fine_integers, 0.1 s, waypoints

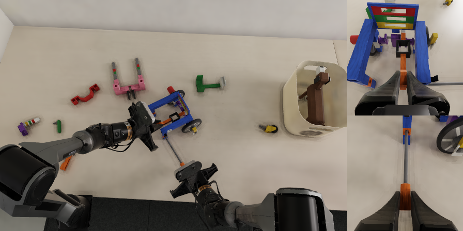R 141 -33 38, 60 38 -70, 56 -83 4, 13. L 276 65 89, 42 -62 -66, -84 -55 -2, 9. Camera -3 0 878, 37 2 -93, 6 -100 0
14149,-3333,3778,-26054,-8239,-11056,1350,27611,6503,8870,22512,-12298,10256,855

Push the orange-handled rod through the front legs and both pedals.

14165,-3344,3800,-26064,-8238,-11061,0,27617,7032,9266,22300,-12608,10000,0
